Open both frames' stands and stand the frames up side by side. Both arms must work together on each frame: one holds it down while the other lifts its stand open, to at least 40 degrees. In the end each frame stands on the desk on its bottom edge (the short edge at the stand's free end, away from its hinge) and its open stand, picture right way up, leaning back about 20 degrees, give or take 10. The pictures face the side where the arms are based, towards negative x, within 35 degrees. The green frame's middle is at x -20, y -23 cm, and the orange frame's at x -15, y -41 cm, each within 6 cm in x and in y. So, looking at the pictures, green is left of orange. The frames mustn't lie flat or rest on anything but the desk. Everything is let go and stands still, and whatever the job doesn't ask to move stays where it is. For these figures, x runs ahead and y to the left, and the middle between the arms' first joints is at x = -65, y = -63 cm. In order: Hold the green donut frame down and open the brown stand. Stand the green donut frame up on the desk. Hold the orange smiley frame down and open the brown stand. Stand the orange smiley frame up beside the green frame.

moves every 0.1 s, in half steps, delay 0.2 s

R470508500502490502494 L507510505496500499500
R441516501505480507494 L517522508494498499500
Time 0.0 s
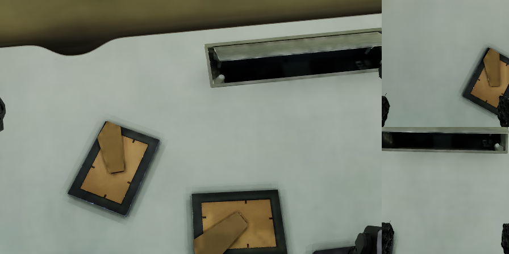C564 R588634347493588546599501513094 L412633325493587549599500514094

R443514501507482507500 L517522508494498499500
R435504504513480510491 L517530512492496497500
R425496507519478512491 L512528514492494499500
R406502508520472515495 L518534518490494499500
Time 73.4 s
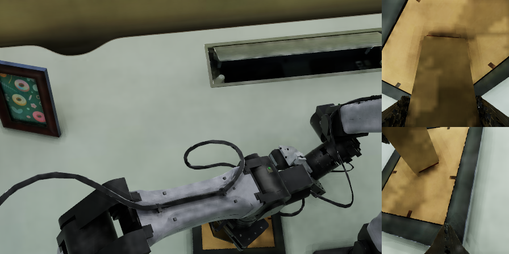C564 R543707312428555459472532591000 L517700294489599494564503424056

R507512505507496493500
R507512505507496493500
R507482505507496493500 L502498500500502498490
R507452505507496493500
R507430505507496493500 L500500500
R515408510516492504500 L500500498
R522392503516488518500
R536402503500496516514
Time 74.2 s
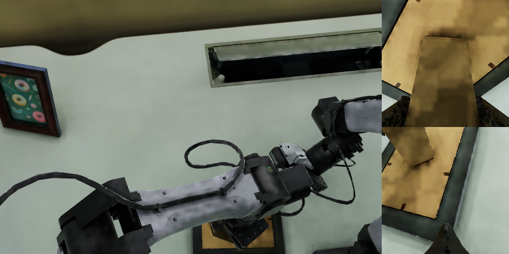C564 R544704317431563463470522593000 L517700294489599494563503422056

R547414508487506510507
R535422511487510510515
R519428508490510515508
R495438495498504518514 L495476505499504496490
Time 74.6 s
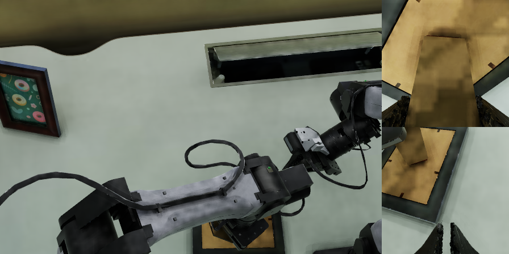C564 R550696323429563469470514595010 L517700294489599494562503422056

R479444491503500521508 L491452511497510496490
R465444488511496524509 L478438517491526491490
R457442490517496526505 L467424522485536488490
R449442489523492529507 L457422523482544486490
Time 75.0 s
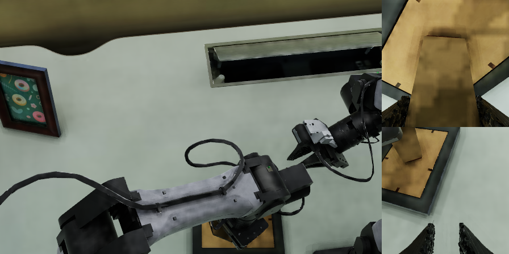C564 R551694325428563472471509595026 L517699295489599494559501419056

R447446485524492529505 L453418518480548483490
R447450485522492531506 L454424512480552479490
R448450483524490531500 L455428506481554477490
R448448483522490531505 L455434502481554475490
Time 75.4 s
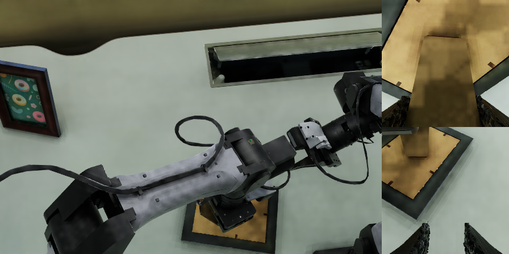C564 R547692325426563475466496594033 L512694301492599488545493411056

R448448481522490531500 L452442498481554475490
R448448479522488533505 L449450491481554475490
R448448477520488533500 L447456487481554475490
R449448475520488533500 L448458483483554474490
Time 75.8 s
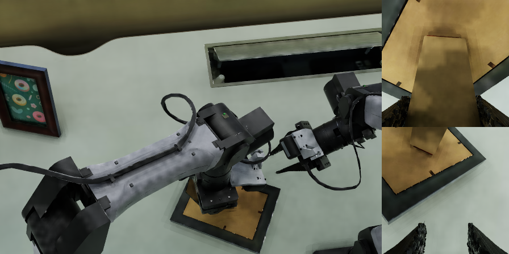C564 R541690324424561479459480589038 L507689306500599484522484404056

R449448473518488533500 L450458482483554472490
R451446472518486535505 L452458480486554470490
R453446472516486534505 L456458478486552468490
R453446470516484534500 L457460476488552466490
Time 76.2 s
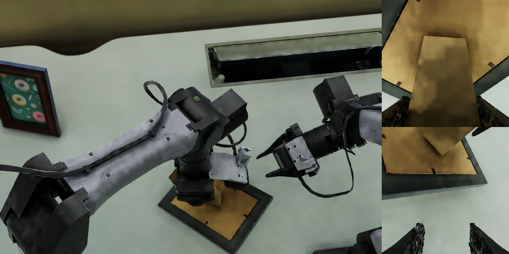C564 R535689322421558480455465582042 L500686309506598479497479402056

R454446466516484534500 L459462475488552466490
R454446464518482535500 L461462473490552465490
R456446462516482534500 L463462473491550463490
R458446462516480534505 L464464469493550461490
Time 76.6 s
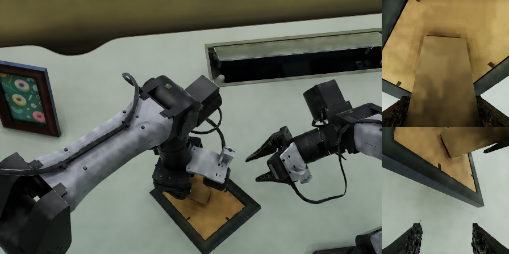C564 R528687319417552480452451572045 L493684312514596475469481407056

R459446460516480534505 L466464469495548459490
R459446458516480534500 L470464468497548459490
R459446455516480534500 L474464468499548458490
R463446459516480534500 L486466468496536465490
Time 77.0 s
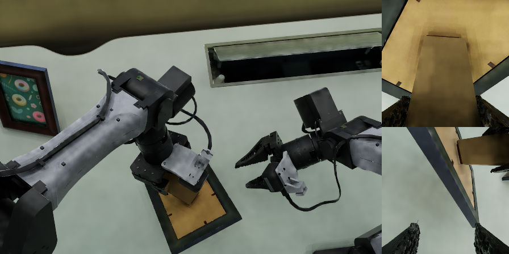C564 R523686315414547479451439562049 L487683313522594473447488416056

R469446462512482532500 L494470467495522475490
R474448466510482530500 L505472464492512481490
R481452471505486525500 L505474464490506487490
R483456472503486523500 L505474464490502487490
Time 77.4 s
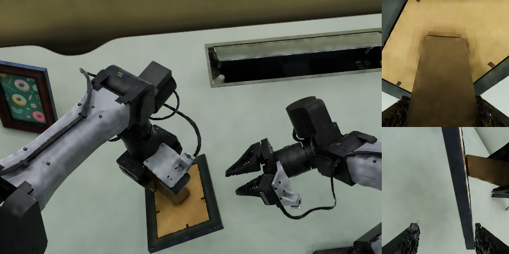C564 R518684311412541477453429553049 L485682314526592472434495425056

R486458470503486521500 L504474466489500489490
R486458466503484521500 L502476468489500491490
R486458466503484521500 L501484476489500495490
R488460466503486521500 L498494482490498499490
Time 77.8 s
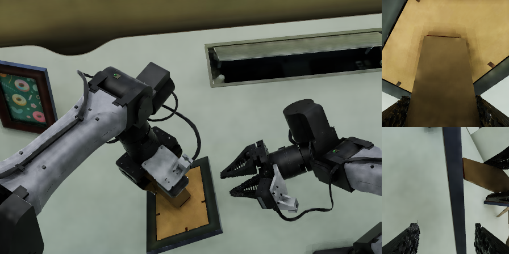C564 R515683310411538477455425548049 L485679312530591471433498426056

R494460471502488518500 L497500490494498501490
R497462475500488514500 L499502496
R499462480498490514500
R499466478496490512500
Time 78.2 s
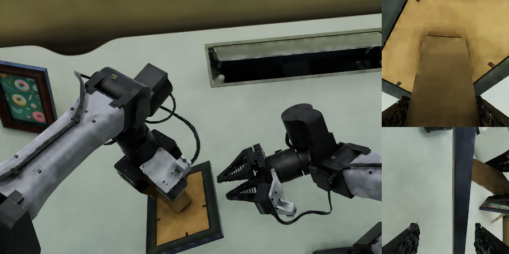C564 R514682309410536476457422546049 L486678309531589467433496426056

R499466478496490512500
R501468476495488509500
R503472478495490509500
R502482482495492505500
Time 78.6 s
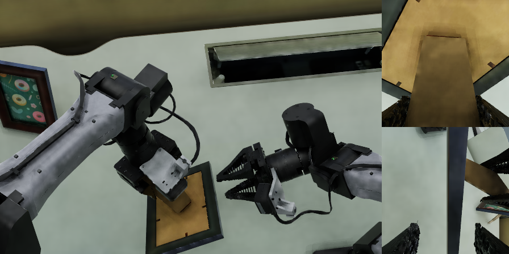C564 R514680308409533476459420544049 L485678309531589467433496426056

R502492488496494501500
R501500492
R502502496
hold
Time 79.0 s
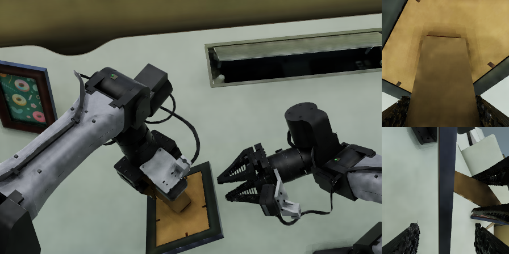C564 R514678306409530472460419543049 L485678309531589467433496426056

hold
R498498504
R497498506
R497496506
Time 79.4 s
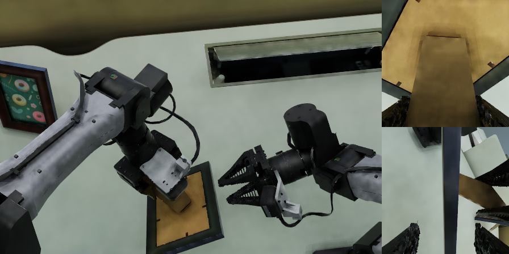C564 R514678305409531471459421546049 L485678309531589467433496426056

R497498506
R499500504
hold
hold
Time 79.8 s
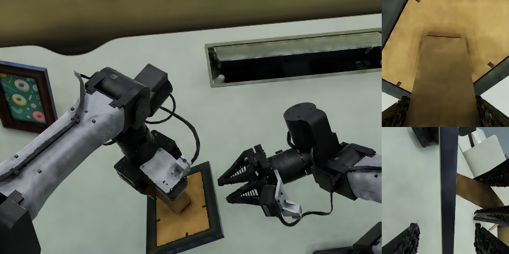C564 R514678306409531471459421545049 L485678309531589467433496426056

hold
R477506493
R454512484500504498500
R442516482500506498500
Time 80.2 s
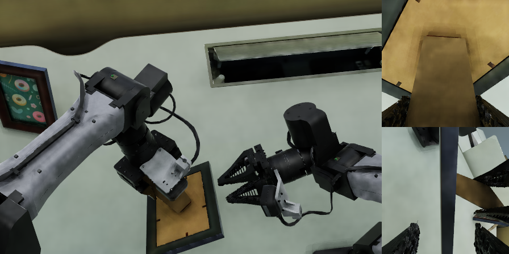C564 R514678306409530471459420544049 L485678309531589467433496426056

R444520493500512498500
R465518508500516498493
R482514514500516500493
R494512517500514500500
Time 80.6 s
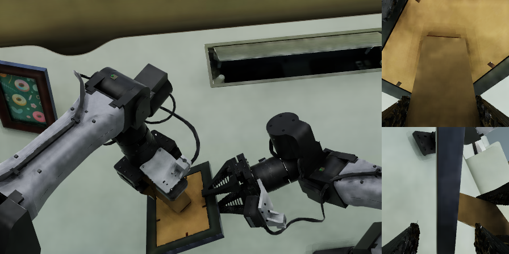C564 R506678301411531468457420542048 L485678309531589467433496426056

R498514512498510498500
R501516508498508498500
R501516508498508498500
R501514506498506498490
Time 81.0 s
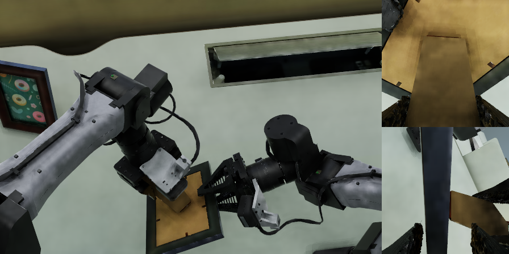C564 R504678302410531471459419542043 L485678309531589467433496426056

R499508504498504500490
R499502504500502500494
hold
hold
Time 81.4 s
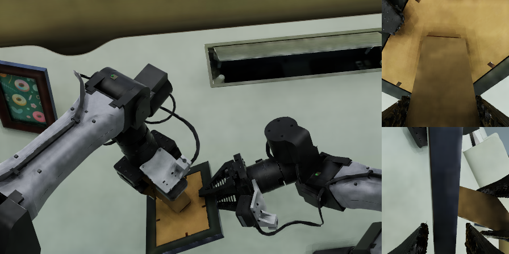C564 R504680302409531473459420544034 L485678309531589467433496426056

hold
R500500498500500500467
R500500498500500500467
R500500500500500500487
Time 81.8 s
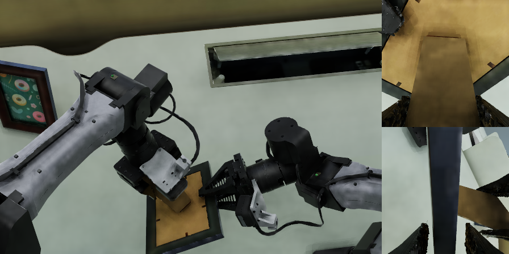C564 R504680302409532473459420544024 L485678309531589467433496426056

R500500500500500500488
R500498500500500500488
R500500500500500500488
L500500502500500498525
L500500502500500498525
